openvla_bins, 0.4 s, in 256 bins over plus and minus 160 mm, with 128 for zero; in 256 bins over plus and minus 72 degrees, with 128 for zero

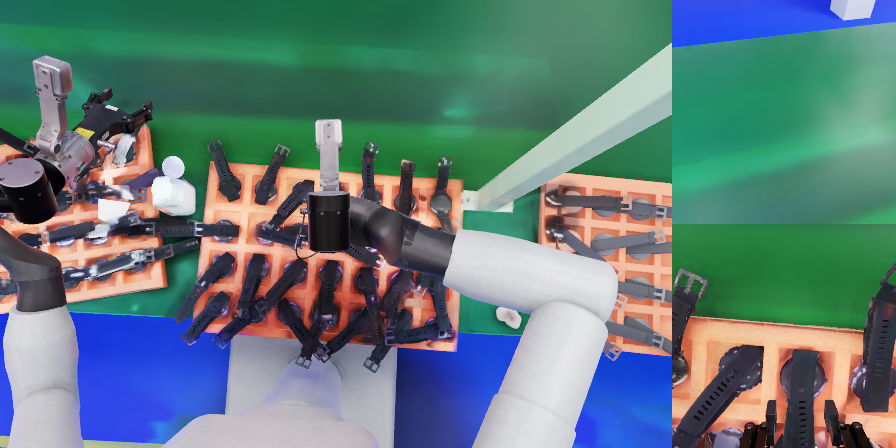R -8 -39 954, 0 -15 99, 100 -2 -1, 40. L -368 -215 900, 27 -68 68, 95 31 -7, 71. Camera 1010, 0 -13 -99

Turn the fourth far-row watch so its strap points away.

128 130 137 127 128 127 145 128 128 128 128 128 128 255
